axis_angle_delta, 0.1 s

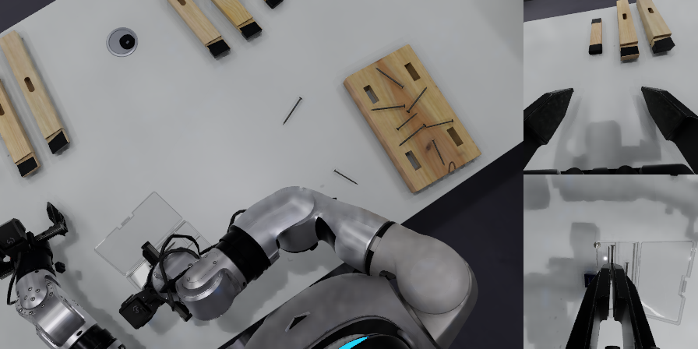R 198 151 53, 10 39 -92, 98 14 17, 1. L 415 278 33, 84 -1 -53, -8 -99 -10, 85. Camera 142 -9 773, 14 -10 -98, -58 -81 0

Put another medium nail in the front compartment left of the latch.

right position: -0.1 0.0 -1.0; rotation: -0.74 0.05 -0.67 0.5; gripper: 0.0
left position: 0.0 0.0 0.0
